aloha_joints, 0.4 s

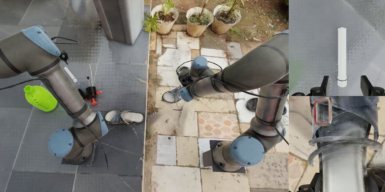R joints -54 -119 -129 -23 89 -82, 445 -248 197, 0 0 -100, 89 46 0, 73. L joints -55 -121 -102 -49 90 -8, 564 639 279, -1 -1 -100, 69 -73 0, 51. Camera -114 0 1269, 42 5 -91, 5 -100 -3
[-0.956, -2.116, -1.778, -0.852, 1.577, -0.142, 0.58, -0.944, -2.078, -2.250, -0.404, 1.551, -1.428, 0.84]

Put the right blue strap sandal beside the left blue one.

[-0.956, -2.116, -1.778, -0.852, 1.577, -0.142, 0.58, -0.688, -2.191, -2.008, -0.539, 1.562, -0.960, 0.38]
